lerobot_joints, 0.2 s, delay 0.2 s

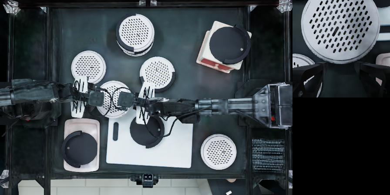R joints 2 19 11 -16 30 25, 15 51 69, 11 49 -86, -98 20 -1, 5. L joints 11 -21 56 -10 35 22, 25 215 66, -6 -35 -94, -99 11 2, 50. Camera 2 -5 867, 3 1 -100, 0 -100 -1
{"right_j1.pos": 1.5, "right_j2.pos": 18.8, "right_j3.pos": 10.9, "right_j4.pos": -15.8, "right_j5.pos": 29.9, "right_j6.pos": 25.2, "right_grip.pos": 8, "left_j1.pos": 10.6, "left_j2.pos": -21.0, "left_j3.pos": 56.3, "left_j4.pos": -9.7, "left_j5.pos": 34.7, "left_j6.pos": 22.4, "left_grip.pos": 82}

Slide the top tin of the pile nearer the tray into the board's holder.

{"right_j1.pos": 7.8, "right_j2.pos": 13.7, "right_j3.pos": 17.0, "right_j4.pos": -21.3, "right_j5.pos": 28.4, "right_j6.pos": 33.8, "right_grip.pos": 6, "left_j1.pos": -5.5, "left_j2.pos": -14.9, "left_j3.pos": 48.7, "left_j4.pos": 3.1, "left_j5.pos": 31.8, "left_j6.pos": -3.9, "left_grip.pos": 81}
